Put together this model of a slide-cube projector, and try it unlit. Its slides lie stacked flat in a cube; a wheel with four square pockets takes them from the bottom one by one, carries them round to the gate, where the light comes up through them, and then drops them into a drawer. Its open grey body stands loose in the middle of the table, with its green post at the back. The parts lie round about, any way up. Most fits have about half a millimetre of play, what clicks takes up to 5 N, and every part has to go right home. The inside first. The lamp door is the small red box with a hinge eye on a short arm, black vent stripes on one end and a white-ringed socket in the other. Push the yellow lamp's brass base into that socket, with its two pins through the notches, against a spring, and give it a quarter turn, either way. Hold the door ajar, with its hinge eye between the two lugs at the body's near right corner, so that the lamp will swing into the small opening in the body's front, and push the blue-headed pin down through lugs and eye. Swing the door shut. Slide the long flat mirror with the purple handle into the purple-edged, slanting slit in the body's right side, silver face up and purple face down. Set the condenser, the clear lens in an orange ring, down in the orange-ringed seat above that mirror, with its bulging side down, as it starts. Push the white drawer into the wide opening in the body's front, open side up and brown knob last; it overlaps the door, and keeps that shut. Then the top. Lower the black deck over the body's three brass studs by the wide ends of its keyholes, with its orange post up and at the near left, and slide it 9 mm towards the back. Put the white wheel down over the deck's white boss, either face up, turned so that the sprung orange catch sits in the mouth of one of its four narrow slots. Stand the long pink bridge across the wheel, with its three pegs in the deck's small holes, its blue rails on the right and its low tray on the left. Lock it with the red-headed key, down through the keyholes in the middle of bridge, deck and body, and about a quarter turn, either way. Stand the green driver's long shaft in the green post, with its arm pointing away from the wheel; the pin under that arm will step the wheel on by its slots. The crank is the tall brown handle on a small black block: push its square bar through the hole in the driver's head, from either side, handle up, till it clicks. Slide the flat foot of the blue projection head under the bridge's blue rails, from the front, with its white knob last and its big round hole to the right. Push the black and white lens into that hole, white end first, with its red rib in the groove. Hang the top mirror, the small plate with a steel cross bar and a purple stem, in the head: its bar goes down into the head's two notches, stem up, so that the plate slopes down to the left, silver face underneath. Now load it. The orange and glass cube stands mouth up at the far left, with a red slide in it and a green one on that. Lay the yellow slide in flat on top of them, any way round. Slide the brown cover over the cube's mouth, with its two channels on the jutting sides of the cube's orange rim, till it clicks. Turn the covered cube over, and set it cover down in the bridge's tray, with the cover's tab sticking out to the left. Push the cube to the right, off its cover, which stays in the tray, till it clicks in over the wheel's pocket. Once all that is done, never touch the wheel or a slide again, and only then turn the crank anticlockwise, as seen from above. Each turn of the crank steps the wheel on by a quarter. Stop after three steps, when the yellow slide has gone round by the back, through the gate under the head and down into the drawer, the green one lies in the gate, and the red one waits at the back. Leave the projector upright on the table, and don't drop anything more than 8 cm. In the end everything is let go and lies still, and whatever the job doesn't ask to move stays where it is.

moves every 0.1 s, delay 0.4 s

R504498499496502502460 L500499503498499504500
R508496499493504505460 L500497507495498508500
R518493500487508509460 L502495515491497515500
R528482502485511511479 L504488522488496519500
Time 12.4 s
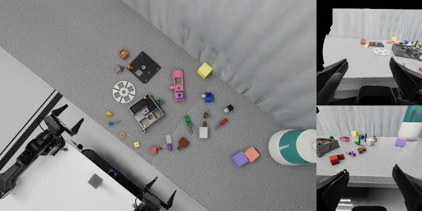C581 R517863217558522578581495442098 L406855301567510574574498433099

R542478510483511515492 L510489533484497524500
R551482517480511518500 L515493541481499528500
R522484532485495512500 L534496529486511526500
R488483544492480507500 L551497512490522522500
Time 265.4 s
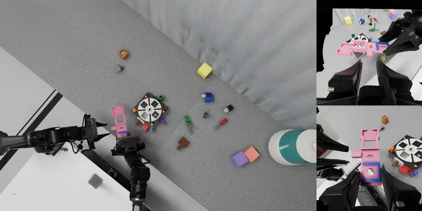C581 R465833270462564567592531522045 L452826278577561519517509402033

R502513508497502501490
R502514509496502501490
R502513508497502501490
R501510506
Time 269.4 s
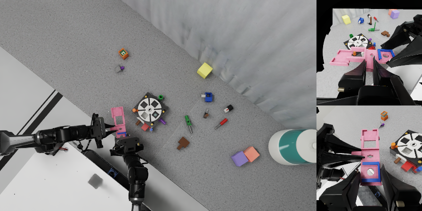C581 R465836271463565566593533519045 L459831279577561519517509402014

R500500500500500501517
R500500500500500500515
hold
R502501500 L500498502
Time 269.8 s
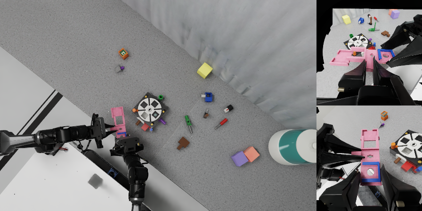C581 R465836271463565566593533519046 L459831279577561519517509402014

R503502500 L500498502
R503502500 L500498502
R506496494 L500498502
R509490488 L500498501
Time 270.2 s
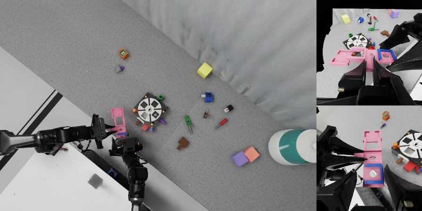C581 R463836271462565566592535519061 L459832278576562518517509402014

R511485482
R511483480
R507490486
R504496493
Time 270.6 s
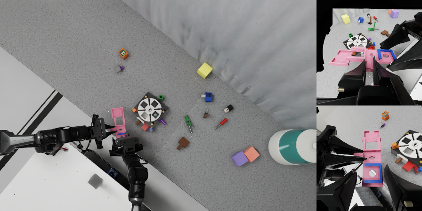C581 R465835270463565566592534519061 L459832278576562518516509402014

R502501498
R502502499
R501502500
R501502500
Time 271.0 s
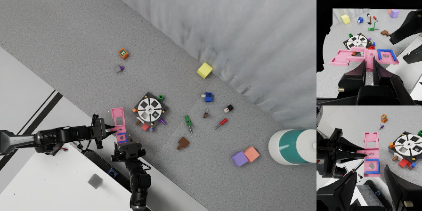C581 R467830265463564567592534519061 L459832278576562518516509402014

hold
hold
hold
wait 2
R508500504499500498500 L507504500497501496490
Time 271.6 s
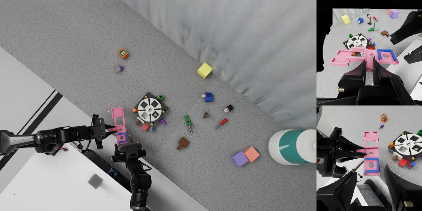C581 R467830265463565566592534519061 L459832278577562518516509402014

R516498509499500495500 L515508500494501493490
R531497515498499492500 L526512509491498485490
R541498518498499489500 L534516517488494481490
R552505522497499487500 L542521531491484477490
R558511524496498486500 L545520535493480476490
R540510516496498490500 L532515531497480481490
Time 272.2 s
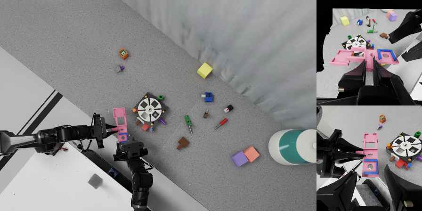C581 R472829267465567566594530519061 L463833279581557515516503401014

R540515515496498490500 L532508532502477480490
R544518517496498490500 L536504535507473478490
R553526521495497488500 L536502536510468486490
R555532521494497488500 L531497534511465495490
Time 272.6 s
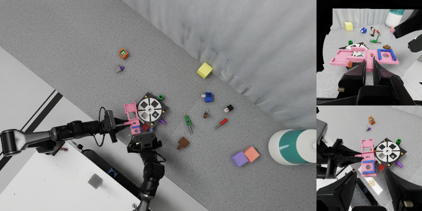C581 R490831276474573563597517520061 L476841288588540524531488406014

R545531516495497490500 L518501522507468506490
R536526511496497492500 L507511511503473513490
R525517508498498494500 L500517500501485512490
R519510506500499495500 L499517495501494508490
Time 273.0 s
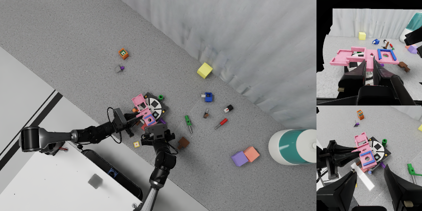C581 R506840283481579558597508521061 L489846299580526554558489419014

R510502502501499497500 L500505494502500503490
R504496500 L503493494503503499490
R501492498 L504489494503505499490
R499491498 L504489494503505499490
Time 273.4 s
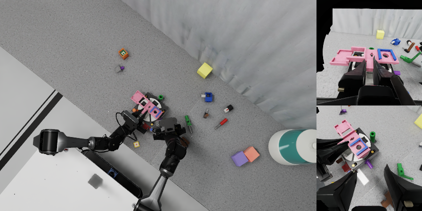C581 R516850286484583553597503523061 L490855303558535573578499438014

R498491497 L504489494503505499490
R498491497 L504489494503505499490
R498492498 L504490494503505499490
R498493498 L503491495502504499490
